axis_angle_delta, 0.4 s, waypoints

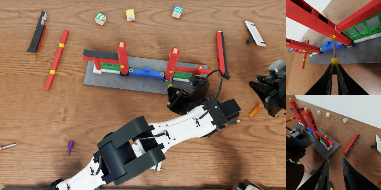R 308 -277 220, 67 55 -50, 64 -77 0, 25. L 327 -64 94, 75 42 -51, -9 -71 -70, 11. Camera 31 37 885, 33 -1 -94, 1 -100 1

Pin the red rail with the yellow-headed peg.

right position: 0.0 0.0 0.0; rotation: 0.67 -0.02 0.74 0.1; gripper: 2.6
left position: 0.3 0.1 0.3; rotation: 0.40 -0.87 0.29 0.6; gripper: 0.0
